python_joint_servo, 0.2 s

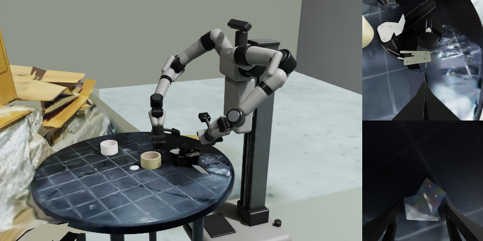R joints -52 26 -76 -83 -42 -20 -63, 404 -37 12, -1 -1 -100, 25 97 -1, 54. L joints -32 99 -61 -116 27 -24 -49, 283 249 142, 3 -71 -70, -100 -3 0, 0. Camera 919 1697 827, -32 -88 -34, -94 34 0
right.servo_j([-0.902, 0.458, -1.332, -1.444, -0.740, -0.349, -1.107])
right.gripper.move(0.054)
left.servo_j([-0.559, 1.736, -1.066, -2.021, 0.479, -0.415, -0.853])
left.gripper.move(0.000)

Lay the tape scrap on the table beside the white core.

right.servo_j([-0.890, 0.447, -1.329, -1.429, -0.756, -0.346, -1.093])
right.gripper.move(0.055)
